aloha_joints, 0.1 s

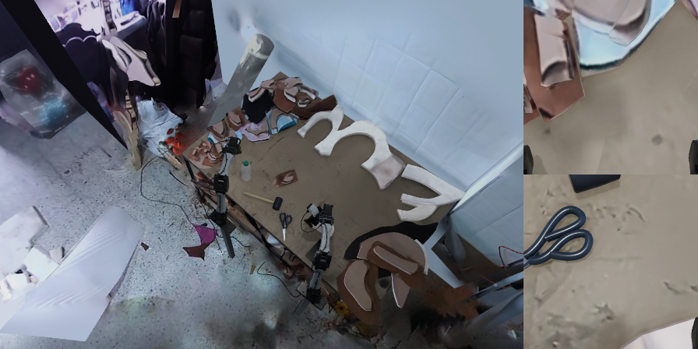R joints 29 117 113 -62 -34 -51, 369 -85 197, 2 65 -76, 100 -4 -1, 98. L joints 28 112 105 -53 -13 -21, 413 665 189, 34 43 -84, 79 -61 1, 89. Camera -509 -392 2525, 35 29 -89, 64 -77 0
[0.496, 1.948, 1.838, -0.920, -0.218, -0.362, 0.90, 0.510, 2.044, 1.981, -1.085, -0.597, -0.888, 0.99]

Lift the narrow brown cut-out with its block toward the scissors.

[0.559, 1.855, 1.755, -0.847, -0.265, -0.387, 0.90, 0.510, 2.044, 1.981, -1.085, -0.597, -0.888, 1.00]
